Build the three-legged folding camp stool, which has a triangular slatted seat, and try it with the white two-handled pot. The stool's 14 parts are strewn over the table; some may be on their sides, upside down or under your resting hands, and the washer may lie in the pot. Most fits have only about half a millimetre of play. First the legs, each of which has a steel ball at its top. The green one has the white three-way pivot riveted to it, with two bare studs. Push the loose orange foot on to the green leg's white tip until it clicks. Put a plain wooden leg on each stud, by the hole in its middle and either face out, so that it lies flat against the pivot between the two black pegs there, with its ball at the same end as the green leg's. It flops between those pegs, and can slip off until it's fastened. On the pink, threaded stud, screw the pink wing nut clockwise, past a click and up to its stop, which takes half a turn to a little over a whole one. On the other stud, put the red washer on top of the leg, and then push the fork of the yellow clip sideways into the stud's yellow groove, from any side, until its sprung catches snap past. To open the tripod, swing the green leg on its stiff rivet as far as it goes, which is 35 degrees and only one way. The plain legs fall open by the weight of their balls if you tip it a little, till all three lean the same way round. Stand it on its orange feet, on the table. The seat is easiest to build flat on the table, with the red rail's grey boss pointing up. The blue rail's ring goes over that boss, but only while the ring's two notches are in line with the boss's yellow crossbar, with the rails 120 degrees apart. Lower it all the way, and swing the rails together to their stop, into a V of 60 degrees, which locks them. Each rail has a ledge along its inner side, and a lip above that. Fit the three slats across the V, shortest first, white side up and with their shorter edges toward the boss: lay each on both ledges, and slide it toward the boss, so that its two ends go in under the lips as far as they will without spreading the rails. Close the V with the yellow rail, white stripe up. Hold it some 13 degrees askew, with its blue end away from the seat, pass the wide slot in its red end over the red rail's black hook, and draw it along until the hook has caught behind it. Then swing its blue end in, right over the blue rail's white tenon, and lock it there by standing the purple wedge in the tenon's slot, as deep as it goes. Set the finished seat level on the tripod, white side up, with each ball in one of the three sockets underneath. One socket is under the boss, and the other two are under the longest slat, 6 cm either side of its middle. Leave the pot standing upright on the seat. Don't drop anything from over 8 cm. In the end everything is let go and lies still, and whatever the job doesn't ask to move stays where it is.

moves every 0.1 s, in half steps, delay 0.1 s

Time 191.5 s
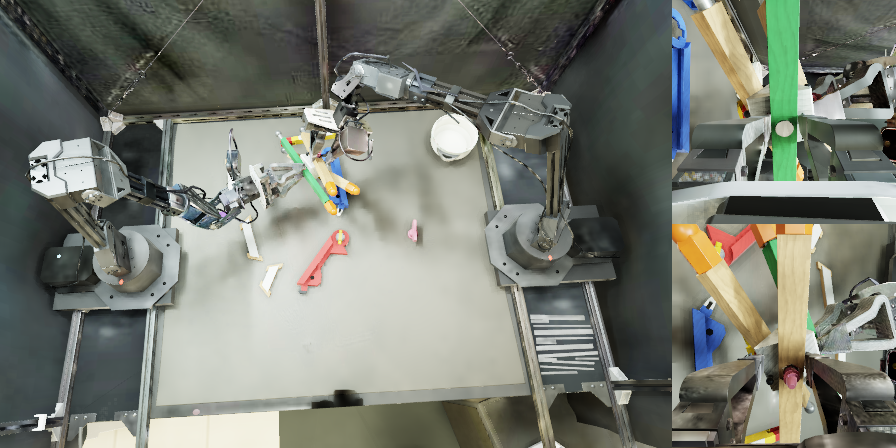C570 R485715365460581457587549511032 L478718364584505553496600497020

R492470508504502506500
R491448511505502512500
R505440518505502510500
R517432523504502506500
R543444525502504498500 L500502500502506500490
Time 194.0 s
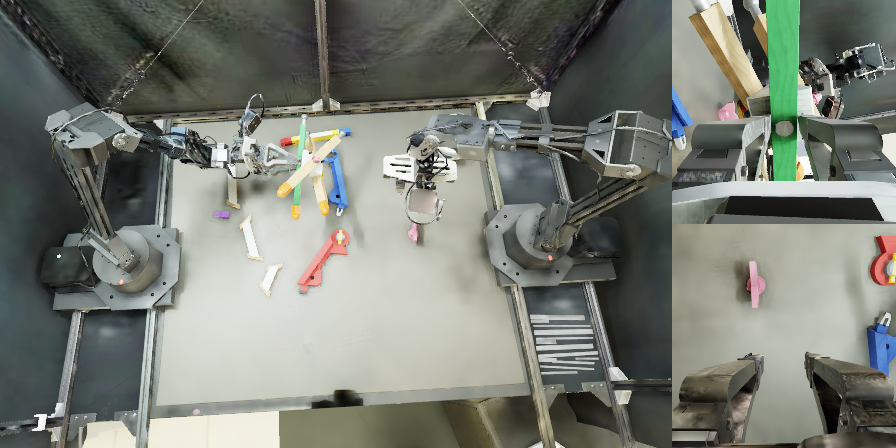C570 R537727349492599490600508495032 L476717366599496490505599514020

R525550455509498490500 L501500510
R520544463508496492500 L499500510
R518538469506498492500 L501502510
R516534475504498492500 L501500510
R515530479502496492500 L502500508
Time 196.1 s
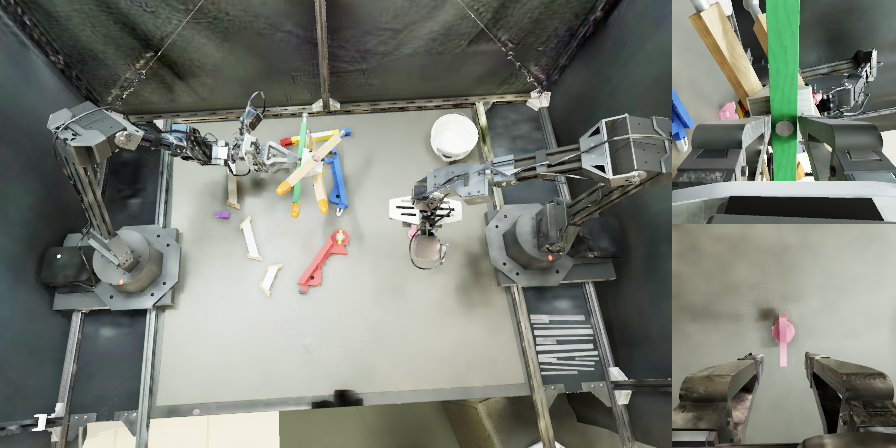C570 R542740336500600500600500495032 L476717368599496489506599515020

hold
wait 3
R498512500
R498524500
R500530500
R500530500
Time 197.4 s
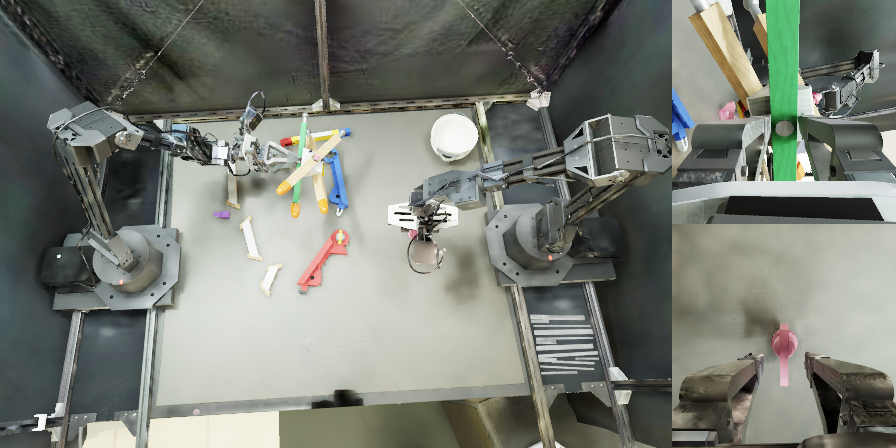C570 R542748336500600500600500496032 L476717368599496489506599515020

R502514502
R502514502
R500508502
R500504502
hold
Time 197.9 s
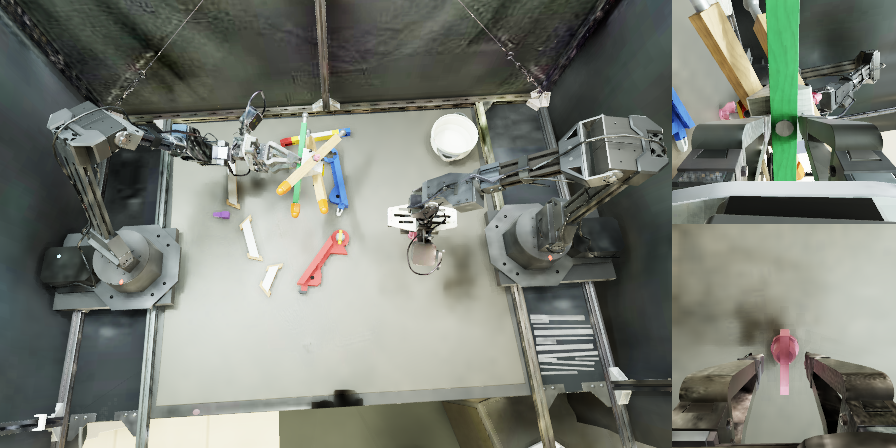C570 R543750336500600500600500496032 L476717368599496489506599515020

hold
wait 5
R500498502500502502468
R500498502500502502468
R488476503502502506483
R474452504501502512494
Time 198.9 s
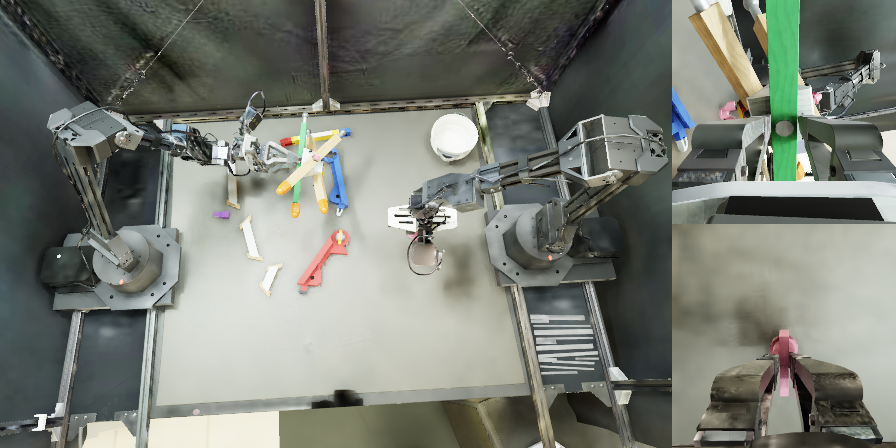C570 R543750336500600500600500496007 L476717368599496489506599515020

R474428504501498514494
R480416505501494512494
R480404507501484514494
R477398511501476518494
R467394518503472522494
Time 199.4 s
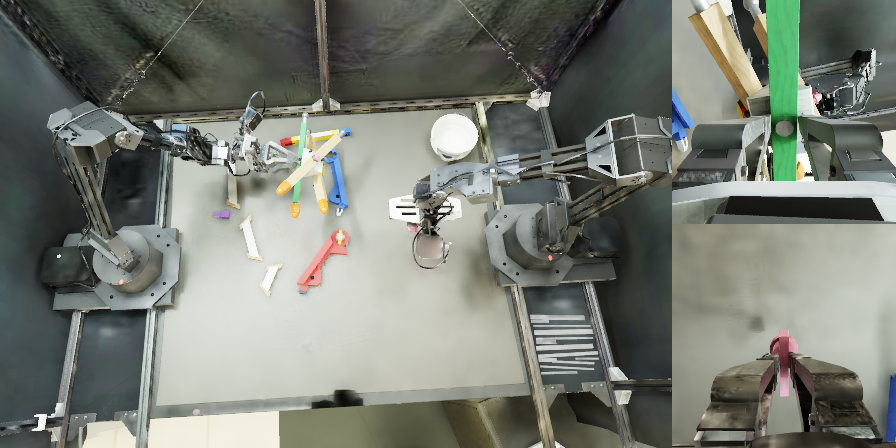C570 R540736336493600500600507504007 L476717368599496489506599515020

R461394522503470524494
R452398527505470524494
R448402531507470524494
R440414534509472523494
R436426538509472521494
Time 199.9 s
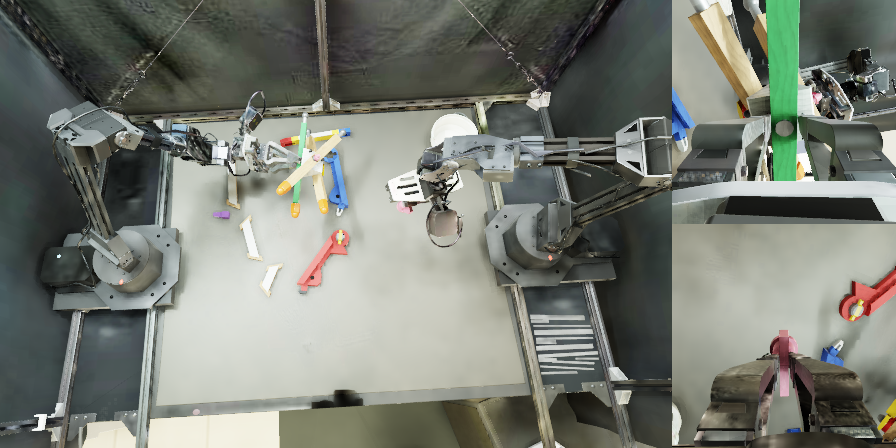C570 R532717342478598500593521529007 L476717368599496489506599515020

R429430540509472519494
R425432544511472521494
R421434545513472521494
R419436547515474523494
R421444547515476521494
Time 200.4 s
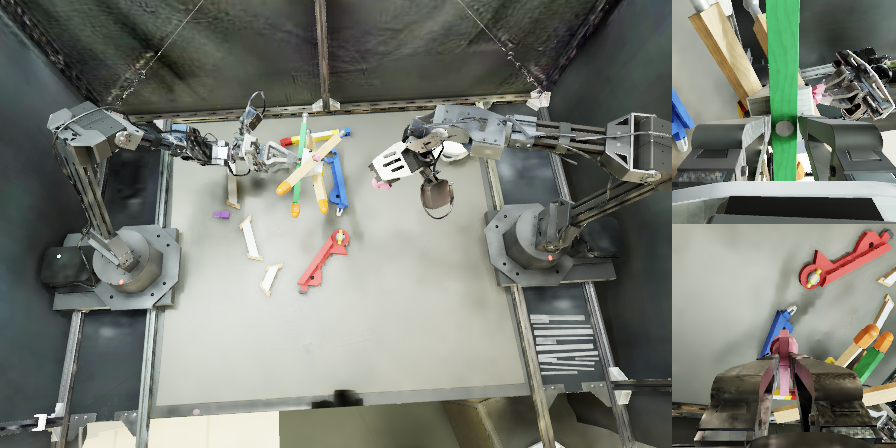C570 R517704350466594500580529553007 L476717368599496489506599515020

R423450545515478519494
R440460536511484515494
R440466536511484515494
R438468536513484517494
R440470536513486517494
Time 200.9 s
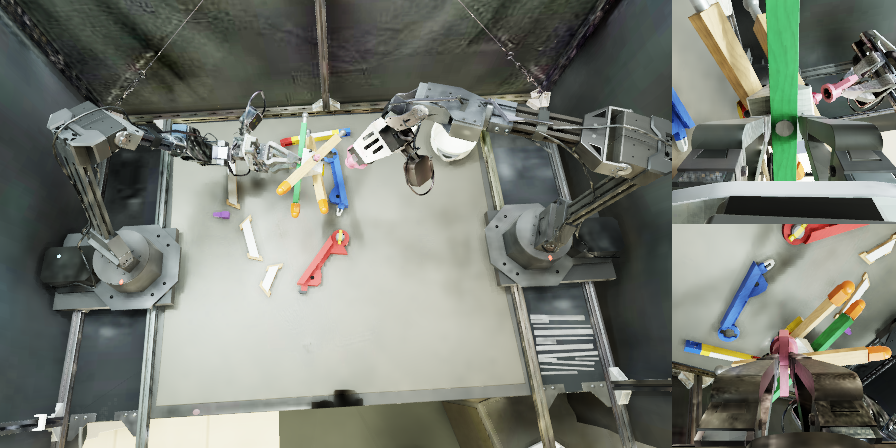C570 R504697358456590502566531569007 L476717368599496489506599515020

R459476524507492512494
R467490516506494508494
R469500514504494506494
R469502516504494506494
R473498516504496504494
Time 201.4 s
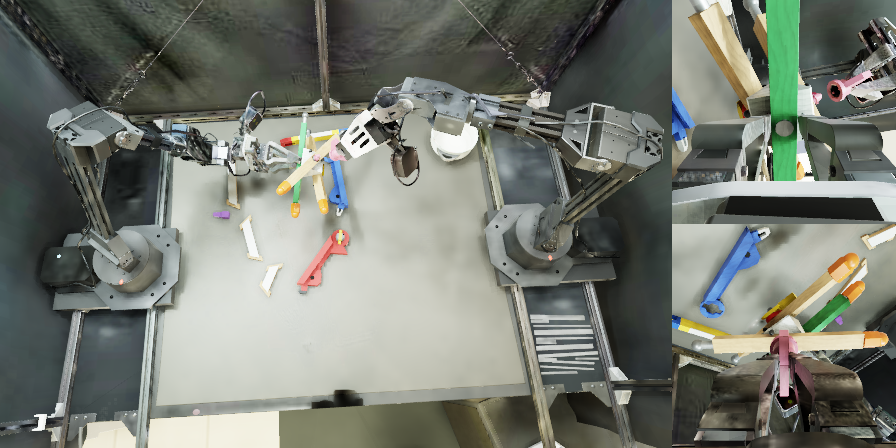C570 R496698362452588503559530575007 L476717368599496489506599515020

R477496515504498504494
R481494511504498504494
R483492509504500506494
R483492509502500506494
R484494507
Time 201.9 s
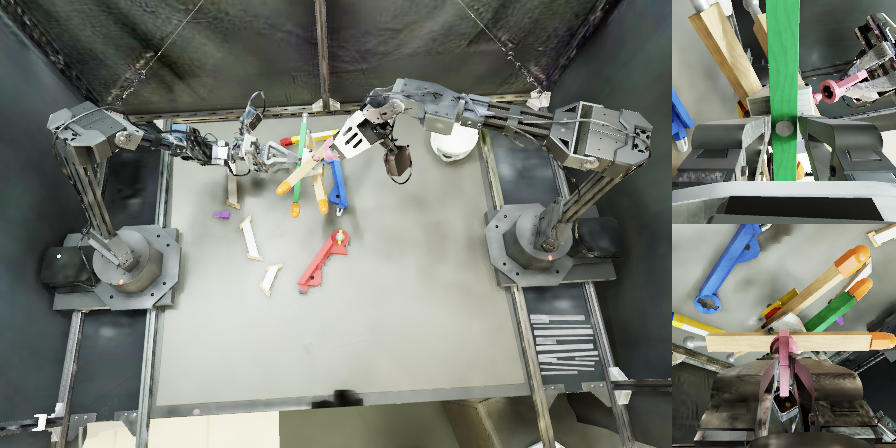C570 R493701363451587503557529577006 L476717368599496489506599515020

R486496507
R488490507
R490488507
R492486508
R492484506
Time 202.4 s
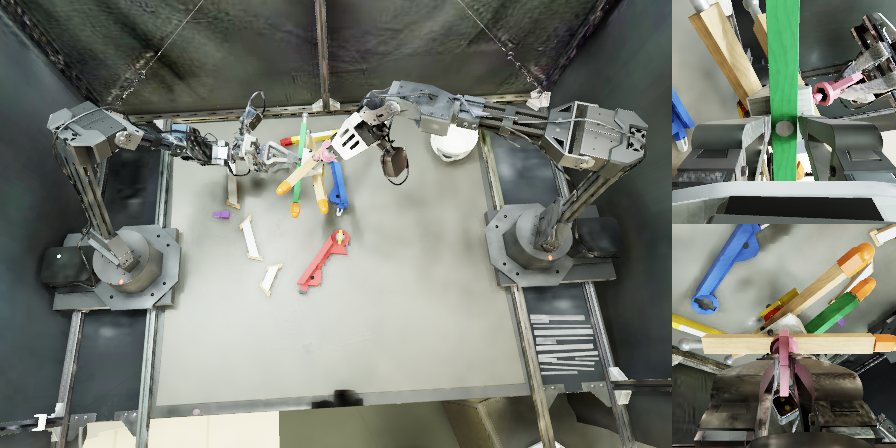C570 R492702364451587502557529577007 L476717368599496489506599515020

R492482506
R492482506
R494486504
R498494504
R498496502
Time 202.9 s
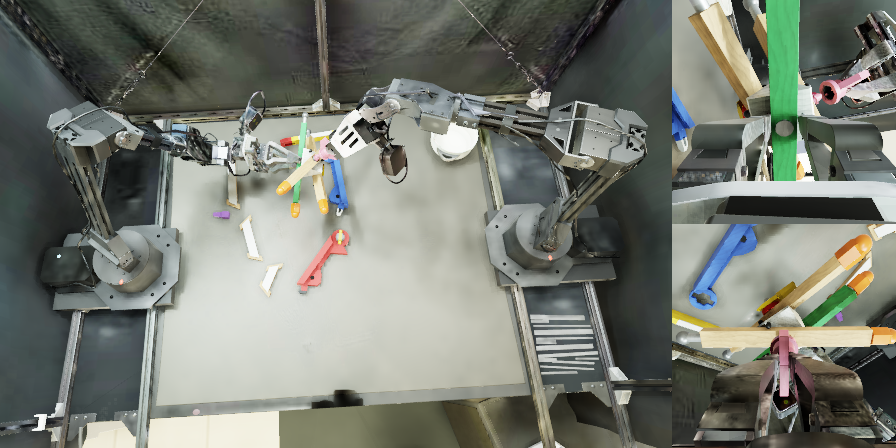C570 R491701364450587503556530577007 L476717368599496489506599515020

R500496502
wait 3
R498504500
R494508502
R490514501
R488516501
R492512500
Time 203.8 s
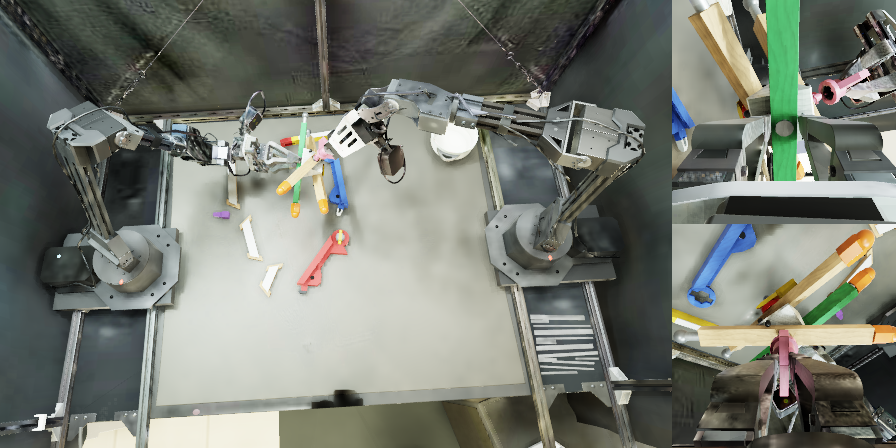C570 R490702365450586503556530577007 L476717368599496489506599515020

R496506498
R498504498
R498504498
R498504498
R498504498
R494510498
R494514498
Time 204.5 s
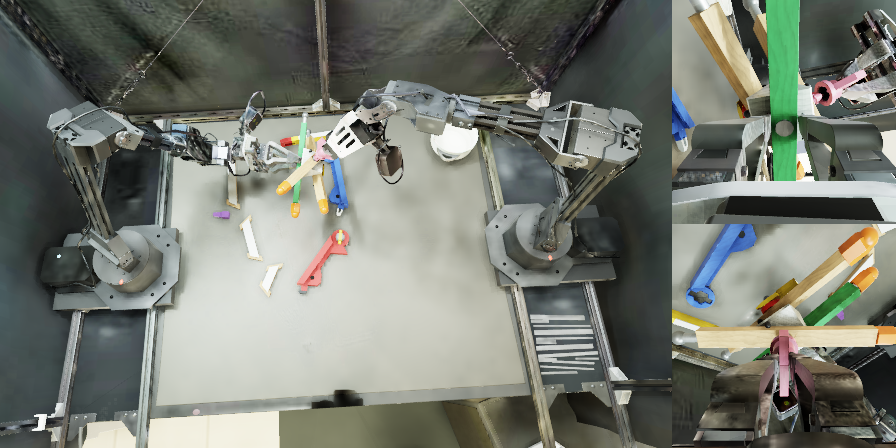C570 R490703365450586503556530577007 L476717368599496489506599515020

R494514498
R494510496
R496508496
R496506496
R496502498
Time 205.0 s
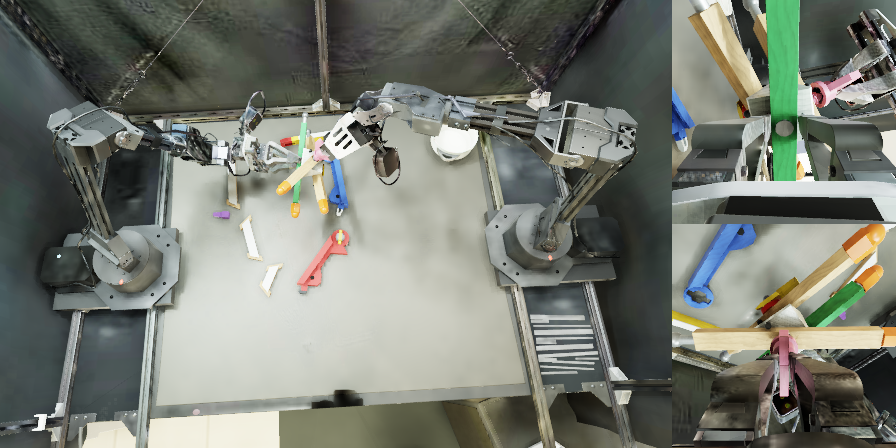C570 R488705366449586504557530577007 L476717368599496489506599515020

R496502500
R498502500
R500502500
R502492498502500502494
R504482496504500504494
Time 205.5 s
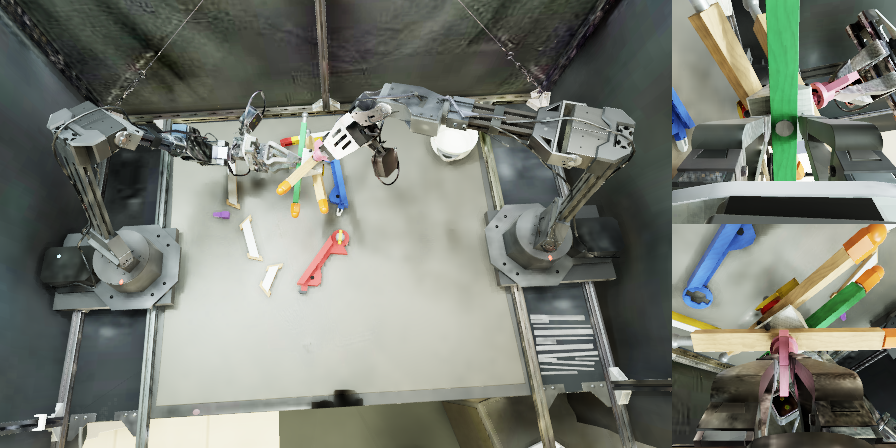C570 R488705366450586503556530577007 L476717368599496489506599515020

R504482496
R504484492
R503494490 L500500496
R501502490
R501506490498500500494
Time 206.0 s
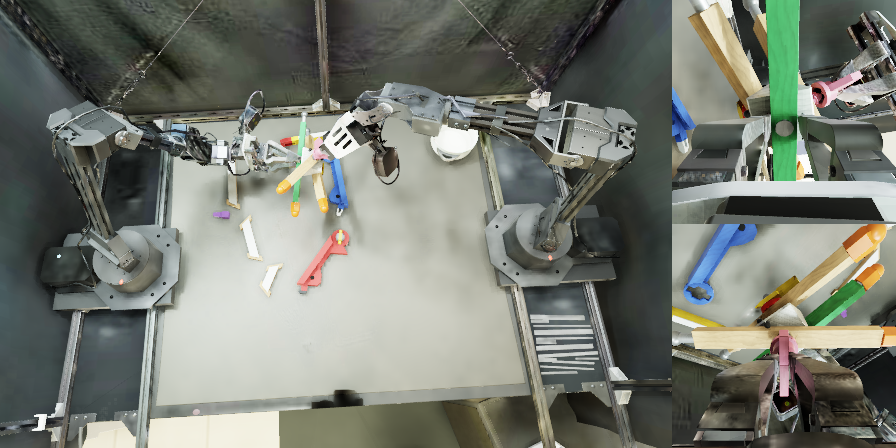C570 R488704366449586505556529577007 L476717368599496490506599515020

R501506490
R499512490498500498494 L502502496
R499512490 L502500496
R498512492
R498508492
R498508492
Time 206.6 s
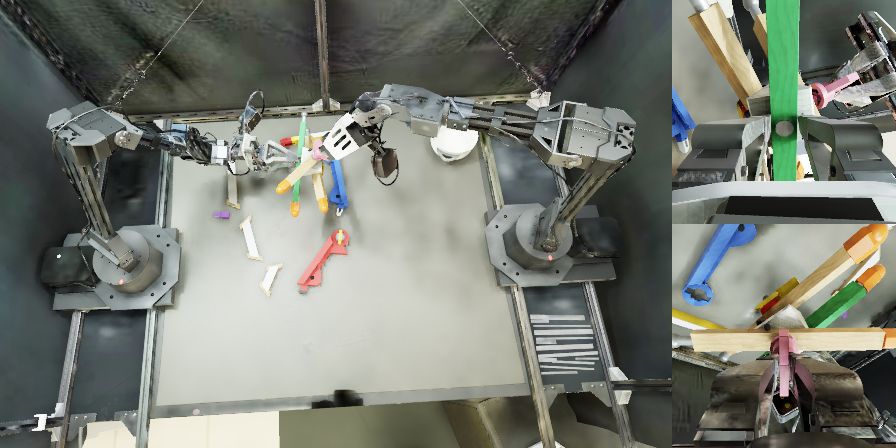C570 R488705366449586505556530577007 L476717368599496490506599515020

R500506494
R500506494
R500504496
R500504496
R502504496
R502502496
hold
R500502498478534501494
R500502498456570501494
R500502498444590503494
R498500502442592505494
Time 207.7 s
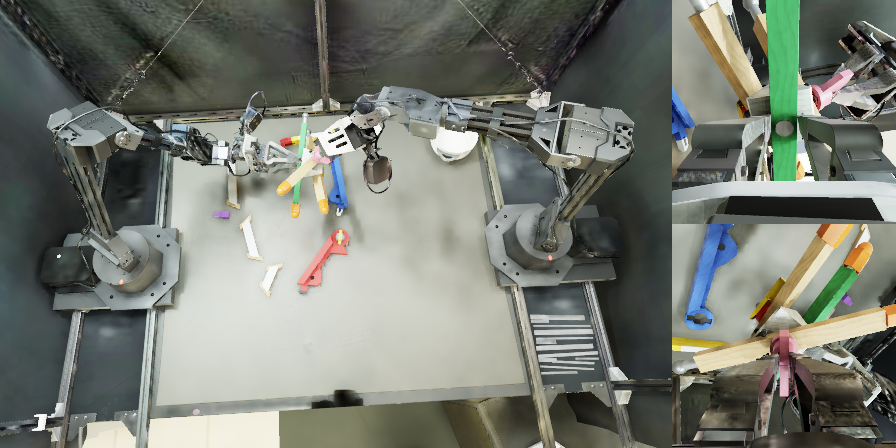C570 R488706365449586504575542551007 L476717367599496489506599515020

R498500502442592505494
R500500504442594503494 L498500504
R500500504442596503494
R500500504442594505494 L498500504
R500500504442594505494 L498500504
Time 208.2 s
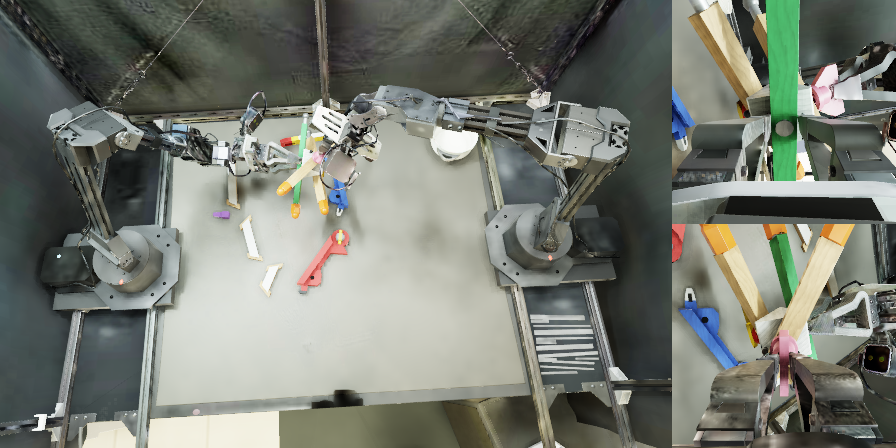C570 R487706365449586504580549464007 L476717367599496488506599515020

R500498506442594505494 L498500504
R500498506442596505494 L498500504
R500500504440594504494 L498500506
R500498504440594504494 L498500504
R500498506440594504494 L498500504
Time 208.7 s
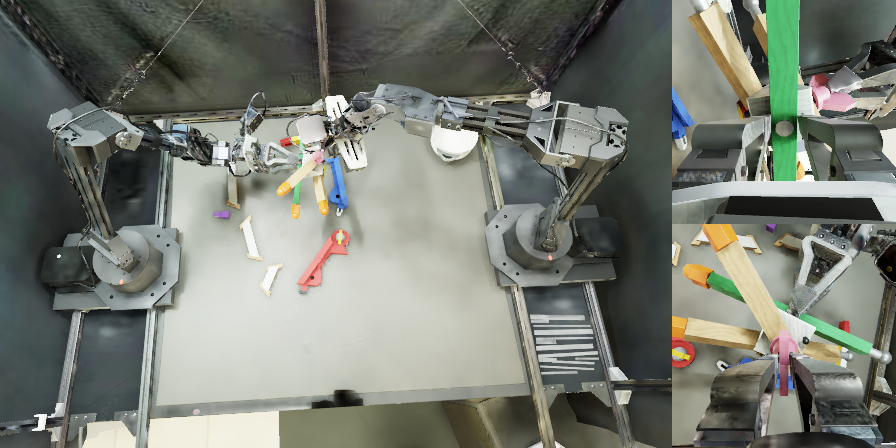C570 R487706365449586504523518404007 L476717367599496488506599515020

R500498506442596505494 L498500504
R500500504442594505494 L498502504
R500500506442594505494 L498502504
R502500506442594505494 L498502504
R502502504442594505494
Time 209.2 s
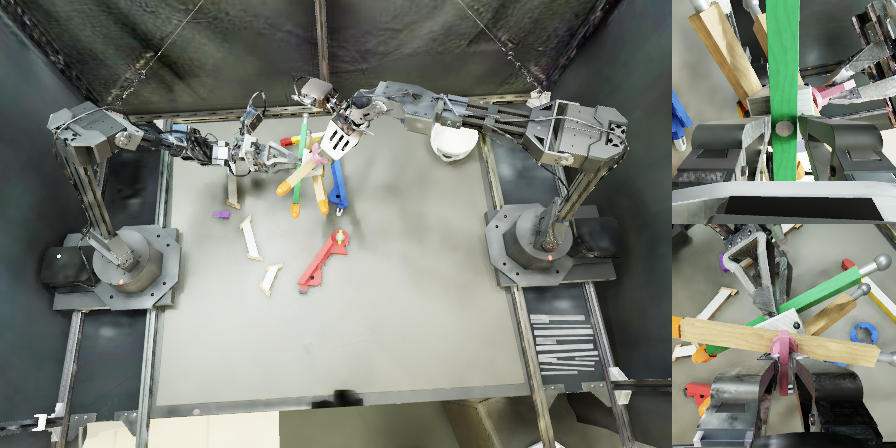C570 R487706365450586504448474419007 L476717367599495488506599515020

R504502502442594505494
R504502502442594505494
R506498500442592505494
R506496502456572503494
R506496500468552502494
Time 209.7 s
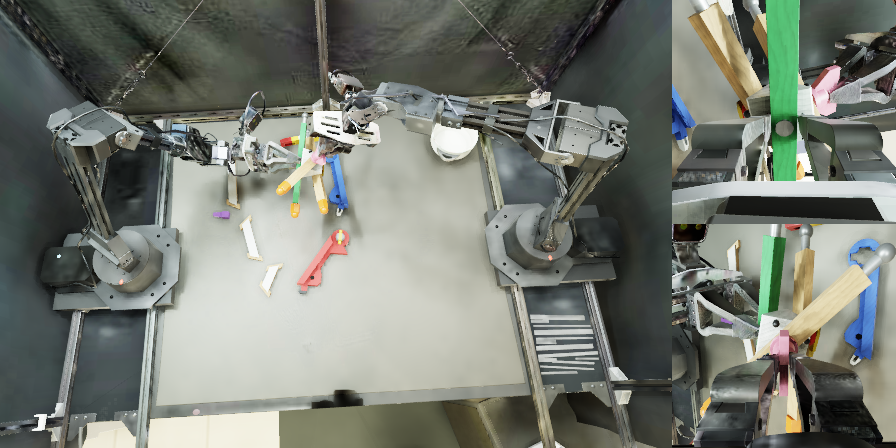C570 R487707366450586504413450495007 L476718368599496489505599515020

R506496498478534501494
R506496498484526501494
R506496498492514502494
R504494498496506502494
R506494500
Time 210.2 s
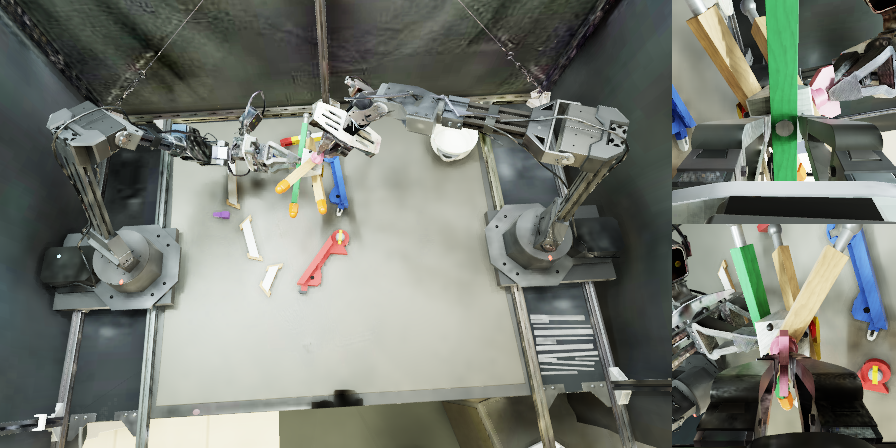C570 R487708365450586504416451523007 L476718368599496489505599515020

R506494500
R506496500
R506496500
R504492502
R504494502
R504496502
R504496502
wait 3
L500502502506500498490
L500500502514500499490
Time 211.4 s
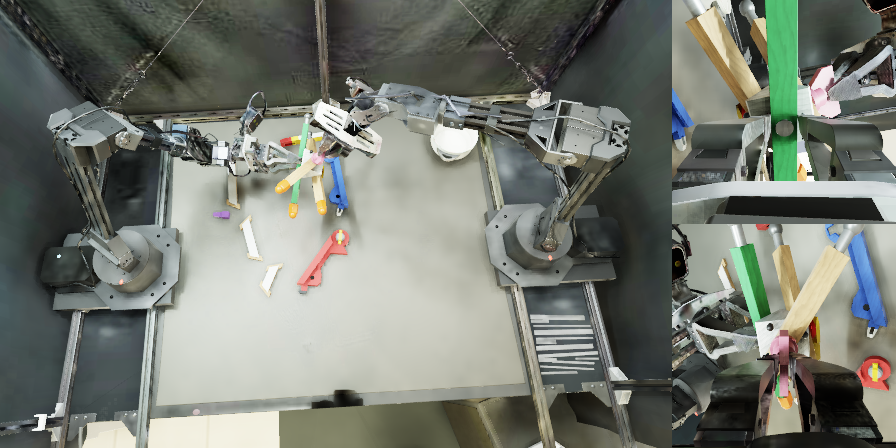C570 R487707365450586503417450524007 L476717367599496489506599515020

L500502502526500498490
L500500502536500496490
L500500502540500496490
L498500502540500496490
L498500502540500496490
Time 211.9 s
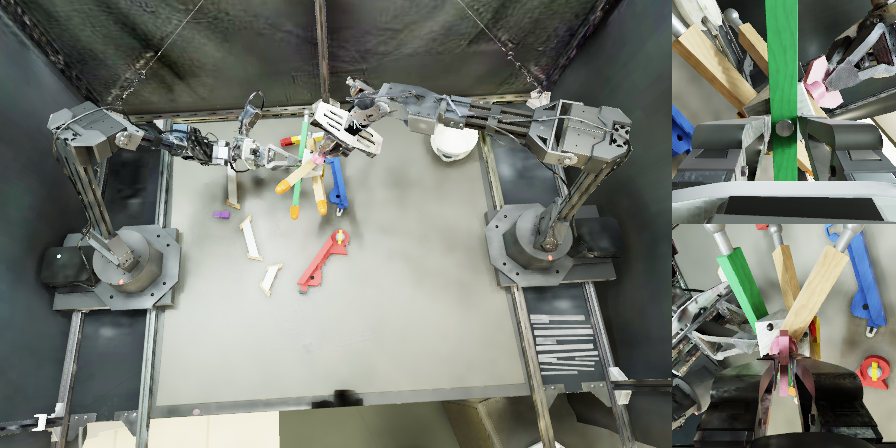C570 R487707365450586503416451524007 L476717367599495487509593536020

L498500504540500494490
L496500504534500496490
L496500502526500498490
L496500504514500499490
L496502502510500501490
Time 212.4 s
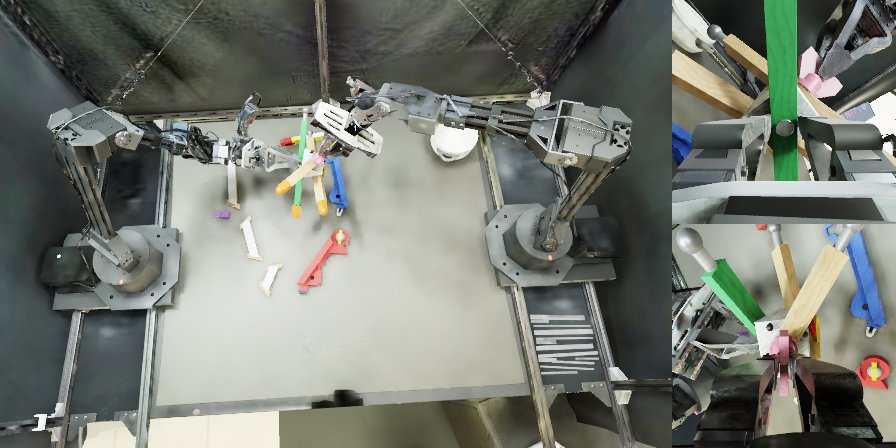C570 R488707365450586503416450524007 L476717367599495486512581557020

L496502502506500500490
hold
hold
hold
hold
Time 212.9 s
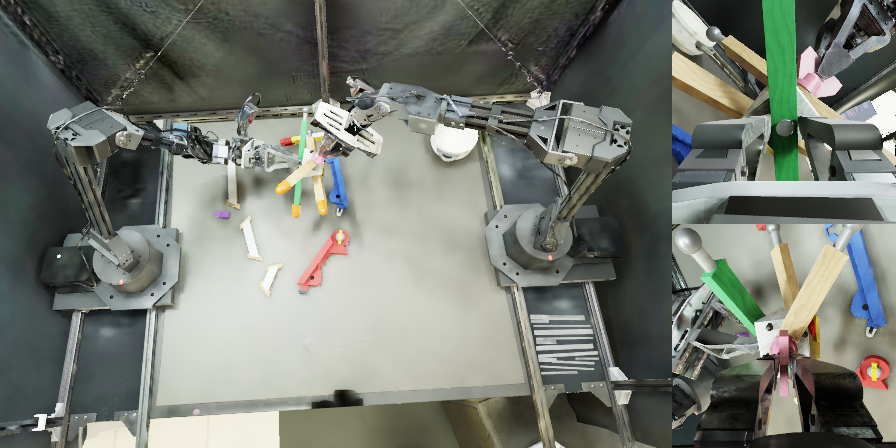C570 R488707365450586503417450524007 L476717367599495486513580558020

hold
hold
R498500500500500500524
R498500500500500500524
R498500500500500500517
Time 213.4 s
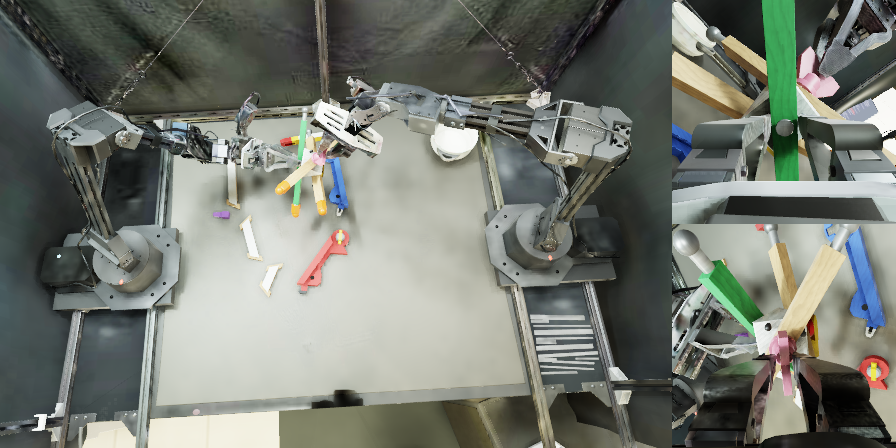C570 R488707365450586503416451524020 L476717367599495486512579560020

R498500498 L504500494
R496500496 L504498494
R496500496 L502498496
R498500498 L502498496
R500496498 L502498496
R502492498 L502498496
R512474497 L502498496504500500490
R522454497 L500498498510500499490
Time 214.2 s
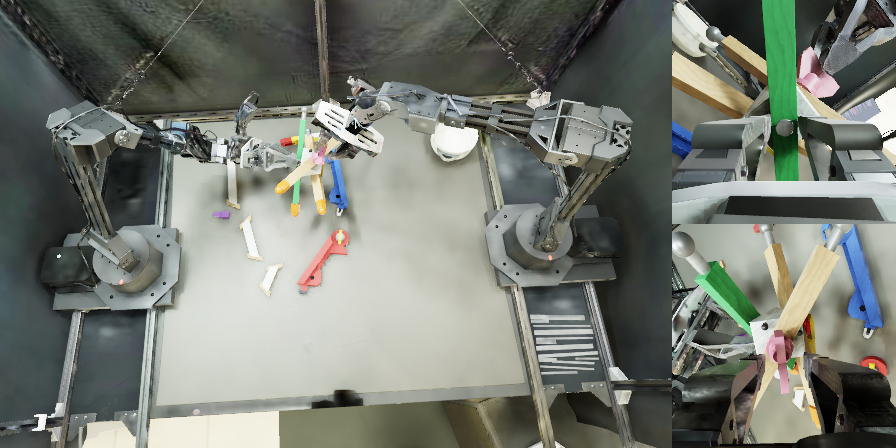C570 R488707365451587503416451524029 L476717368599495486512579560020

R528444498 L496496498522496497490
R528444500 L494496500532494496490
R522456501 L490492499538492494490
R516468503 L488492499540492494490
R512476503 L484492499540492494490
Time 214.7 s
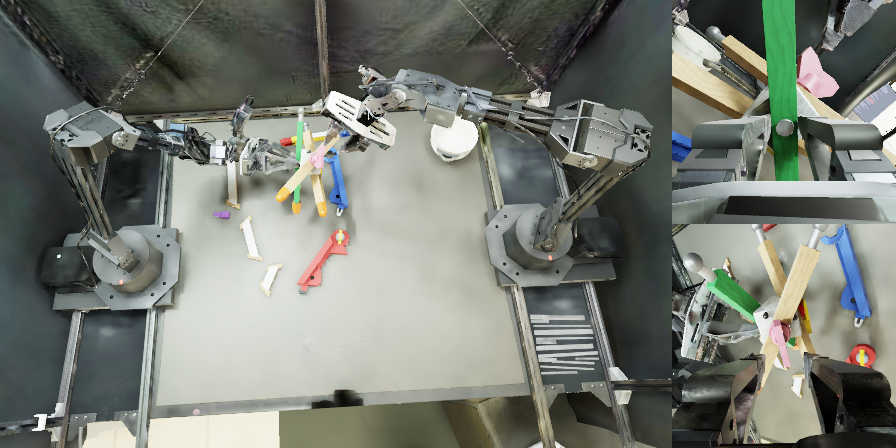C570 R494697364450587503416451524029 L475717367599496488512565575020

R510478503 L482492501540490496490
R520484507502498498513 L480492503540488496490
R531490510504496494513 L478492505540488496490
R551510517505490486507 L474494506538488498490
R565530520505486480500 L474496506534488498490
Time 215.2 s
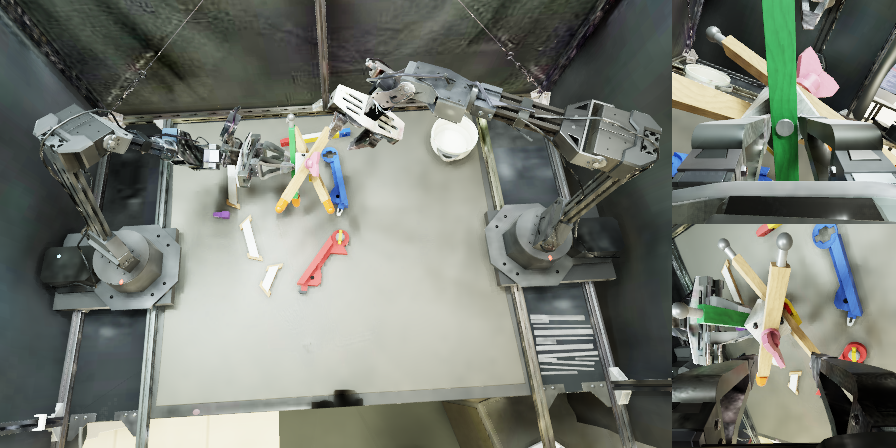C570 R498694365452588503415452522041 L472716366600495493509537592020

R557536519503488480500 L478496507524490499490
R547552519503488478500 L478496505524490499490
R541568518506484474500 L476496505528488500490
R533566516503486476500 L478498505524490499490
R519580515502486474500 L478498505524490501490
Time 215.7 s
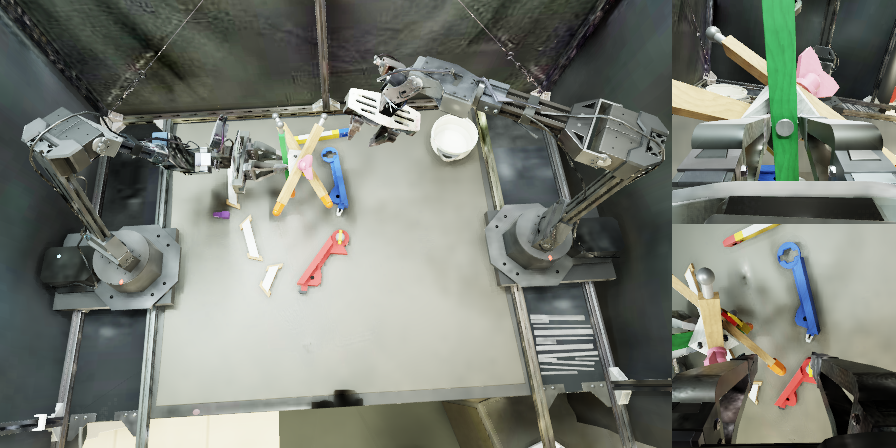C570 R508700369464593503407464510041 L468715366600496498503515599020

R511592513502484474500 L474498504526490502490
R507590510501486476500 L476498505524490501490
R500590508499486476500 L476500505522490501490
R492596506499486476500 L474502502524488501490
R488592507499486478500 L474502500524488503490
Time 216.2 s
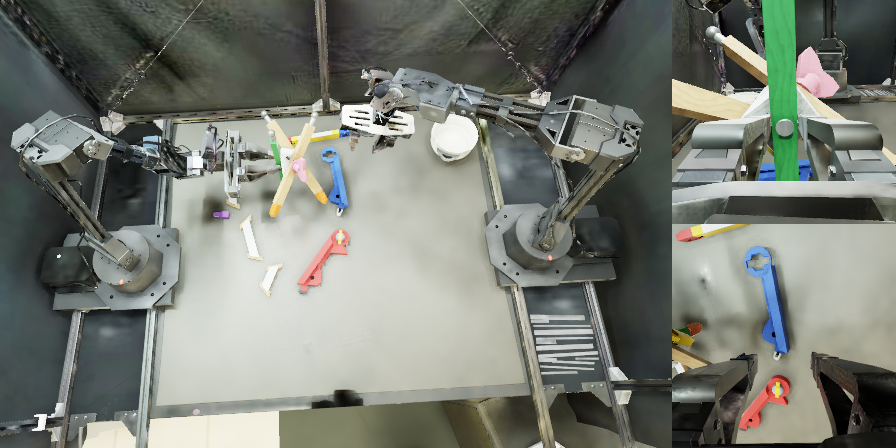C570 R510716372479598501402479500041 L464714365600496503497495600020

R474584502501484482500 L472500500524488503490
R466582500501484482500 L472502500524490503490
R462578494501486484500 L472504502522490503490
R458576491499486484500 L470504500522488505490
R458568493499486486500 L470502498522488505490
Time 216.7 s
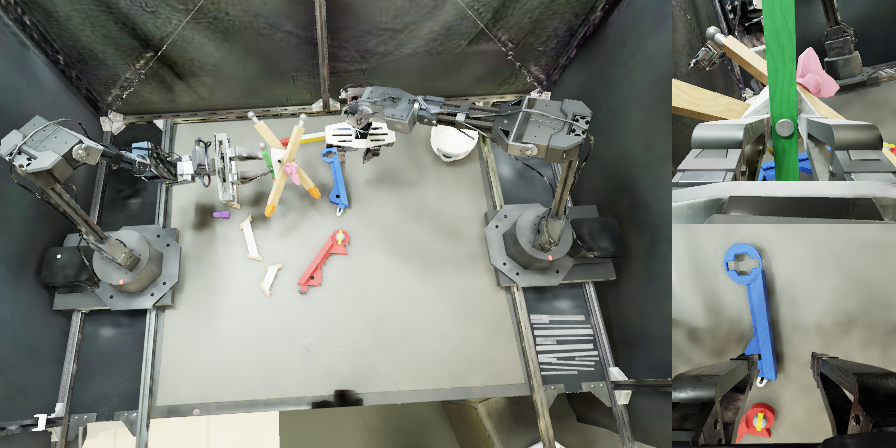C570 R505733374492600500401492491041 L459714364600497509491475596020

R462560494499488488500 L474504496520490505490
R472542492500492492500 L480506501512492503490
R476536493500492492500 L474508498516490505490
R477530491500494494500 L468506496522488507490
R483528491498494494500 L472504496520490505490
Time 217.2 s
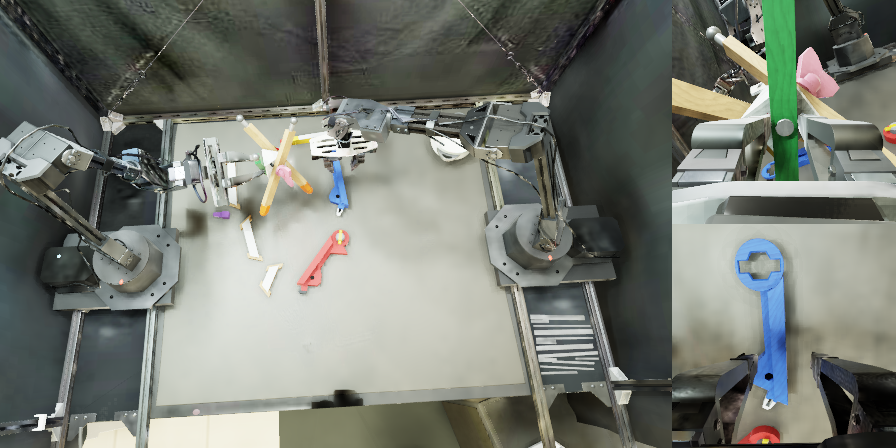C570 R499743374499600500401499486041 L455714363599498514486459590020

R489518491 L476508497516490505490
R494510492 L478510497512492505490
R496506492 L478508499510492505490
R499506490 L480506499510492505490
R499506490 L482506499508494504490
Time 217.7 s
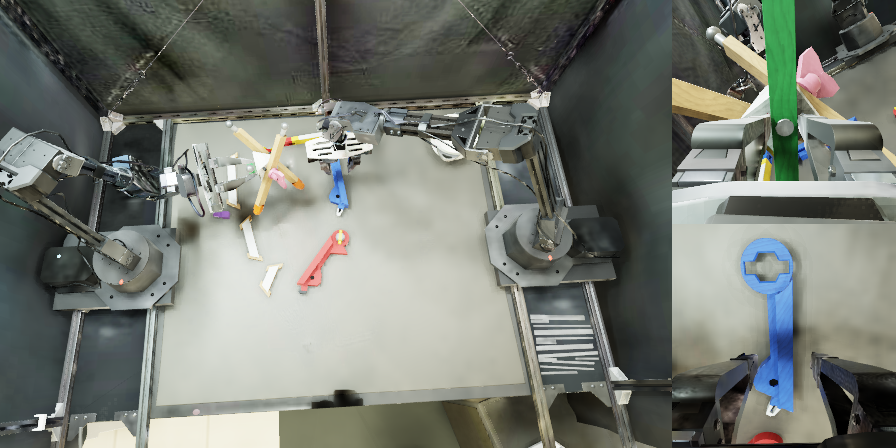C570 R497745374500600500401500485041 L450714362598499519483446583020

R499506490 L482508497508494504490
R498506492 L482510497508494504490
R498504496 L486510499504494504490
L490508499
L494508502
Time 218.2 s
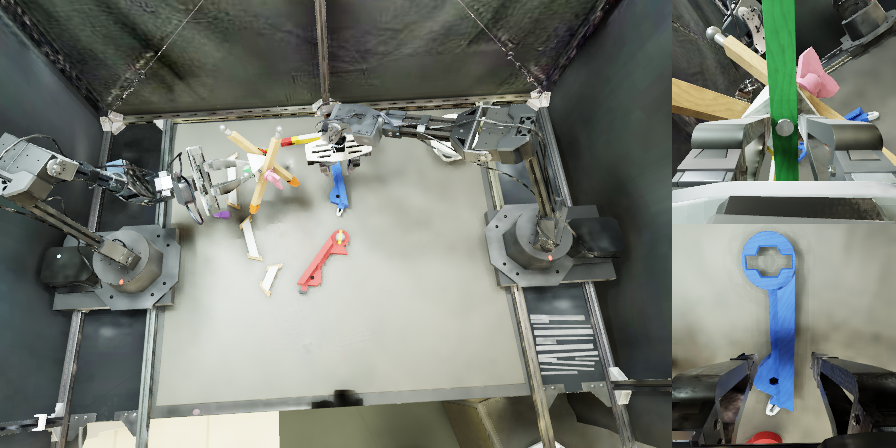C570 R497745373501600499401501484041 L448714361597499522482439578020

L494510502
L496510502
L496510502
L496510502
L496508502
L498504500
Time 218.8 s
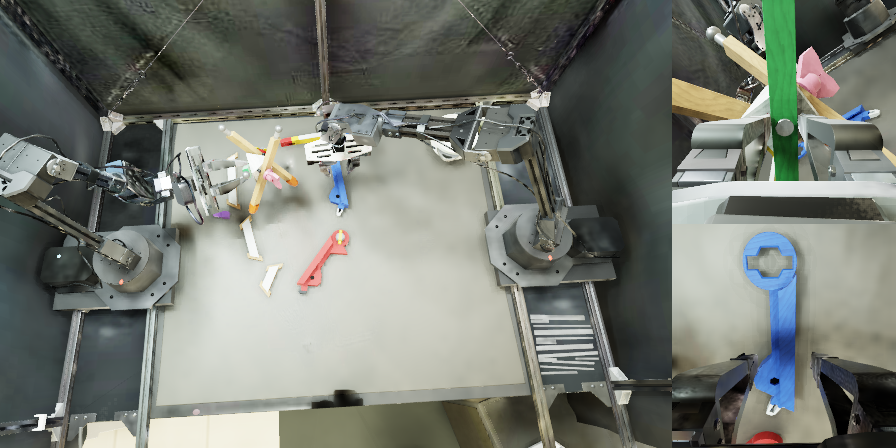C570 R497745373501600499401501484041 L447714361597500524481440578020

hold
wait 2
R500512500
R500524498
R500532498
R504534498
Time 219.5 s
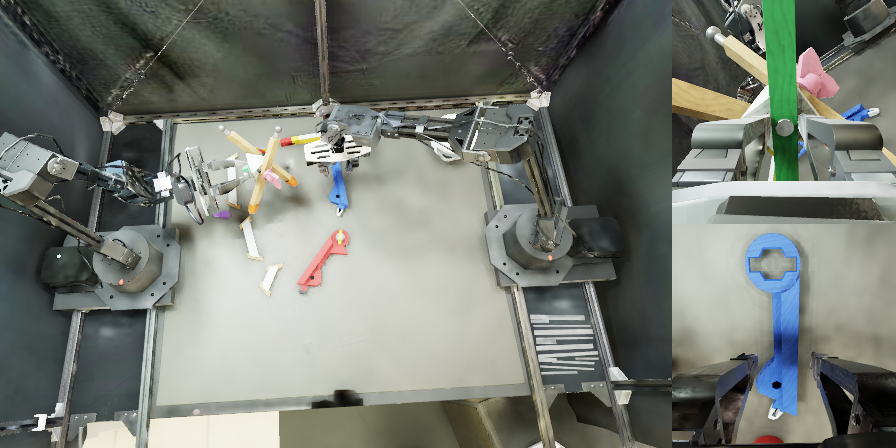C570 R496747373500600500401500484041 L447715361597500524481440578020

R506532496
R506528494
R508524496
R508522496
R506520494
